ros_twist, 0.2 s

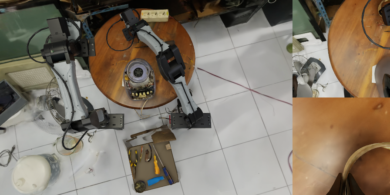R 497 90 25, 41 22 -89, 48 -88 0, 6. L 284 272 306, 48 0 -88, 0 -100 0, 98. Camera -89 2 1104, 19 0 -98, -1 -100 0

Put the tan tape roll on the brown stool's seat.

right_twist: {linear: {x: -0.046, y: 0.003, z: 0.096}, angular: {x: 0.01, y: -0.04, z: 0.04}}
right_gripper: {position: 0.000}
left_twist: {linear: {x: 0.000, y: 0.000, z: 0.000}, angular: {x: 0.00, y: 0.00, z: 0.00}}
left_gripper: {position: 0.098}
